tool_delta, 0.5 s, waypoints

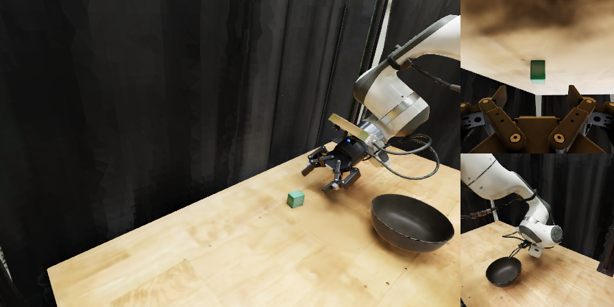R 245 424 637, -75 58 -32, 40 2 -92, 87. Camera 484, 2 47 88, 100 -5 0

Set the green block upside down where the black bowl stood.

R504502506498499501501
